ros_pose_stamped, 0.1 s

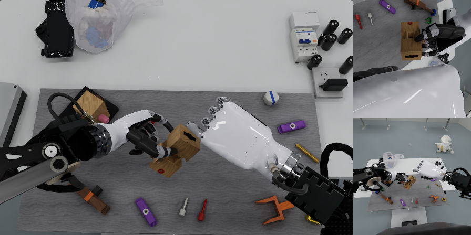R 358 -46 362, 20 51 -84, 33 77 55, 59, tips -57 103 188, -61 182 203, -63 120 151, -83 124 141, -103 129 132. L 360 15 303, -14 -95 -26, 85 2 -53, 43, tips 35 107 188, 38 185 198, 43 127 147, 64 131 139, 85 135 132. Camera 150 3 977, 36 1 -93, 2 -100 0
right_pose: {position: {x: 0.3581, y: -0.0462, z: 0.3624}, orientation: {x: 0.191, y: 0.939, z: 0.280, w: 0.051}}
right_gripper: {position: 0.0590}
right_thumb: {thumb_x: -0.0567, thumb_y: 0.1033, thumb_z: 0.1883}
right_index: {index_x: -0.0608, index_y: 0.1816, index_z: 0.2032}
right_middle: {middle_x: -0.0631, middle_y: 0.1198, middle_z: 0.1506}
right_ring: {ring_x: -0.0832, ring_y: 0.1243, ring_z: 0.1407}
right_little: {little_x: -0.1034, little_y: 0.1294, little_z: 0.1318}
left_pose: {position: {x: 0.3598, y: 0.0146, z: 0.3027}, orientation: {x: 0.429, y: 0.670, z: -0.553, w: 0.249}}
left_gripper: {position: 0.0434}
left_thumb: {thumb_x: 0.0353, thumb_y: 0.1071, thumb_z: 0.1879}
left_index: {index_x: 0.0381, index_y: 0.1854, index_z: 0.1982}
left_middle: {middle_x: 0.0430, middle_y: 0.1267, middle_z: 0.1466}
left_ring: {ring_x: 0.0644, ring_y: 0.1314, ring_z: 0.1395}
left_little: {little_x: 0.0855, little_y: 0.1351, little_z: 0.1324}

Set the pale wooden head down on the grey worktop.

right_pose: {position: {x: 0.3568, y: -0.0396, z: 0.3606}, orientation: {x: 0.188, y: 0.941, z: 0.274, w: 0.065}}
right_gripper: {position: 0.0647}
right_thumb: {thumb_x: -0.0567, thumb_y: 0.1034, thumb_z: 0.1882}
right_index: {index_x: -0.0608, index_y: 0.1814, index_z: 0.2032}
left_pose: {position: {x: 0.3643, y: 0.0132, z: 0.3125}, orientation: {x: 0.436, y: 0.665, z: -0.548, w: 0.259}}
left_gripper: {position: 0.0000}
left_index: {index_x: 0.0381, index_y: 0.1853, index_z: 0.1982}
